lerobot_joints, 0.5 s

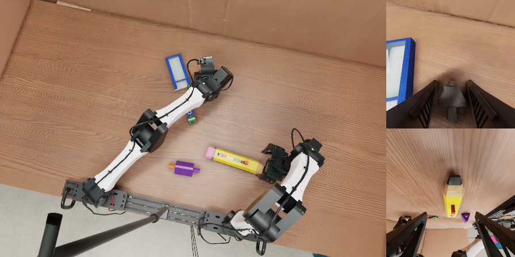R joints -31 99 62 -70 -26 61, 238 -310 87, 4 47 -88, -100 10 0, 85. L joints -35 162 143 -42 -36 -45, 572 -33 15, 67 24 -71, 33 -94 -1, 53. Camera 55 -100 1172, 23 5 -97, 21 -98 0
{"right_j1.pos": -30.8, "right_j2.pos": 98.7, "right_j3.pos": 62.0, "right_j4.pos": -69.6, "right_j5.pos": -25.6, "right_j6.pos": 61.3, "right_grip.pos": 87, "left_j1.pos": -35.4, "left_j2.pos": 162.4, "left_j3.pos": 143.4, "left_j4.pos": -41.6, "left_j5.pos": -36.1, "left_j6.pos": -45.2, "left_grip.pos": 54}

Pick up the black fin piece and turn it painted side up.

{"right_j1.pos": -30.8, "right_j2.pos": 98.7, "right_j3.pos": 62.0, "right_j4.pos": -69.6, "right_j5.pos": -25.6, "right_j6.pos": 61.3, "right_grip.pos": 87, "left_j1.pos": -35.4, "left_j2.pos": 162.4, "left_j3.pos": 144.0, "left_j4.pos": -41.9, "left_j5.pos": -35.8, "left_j6.pos": -45.1, "left_grip.pos": 54}
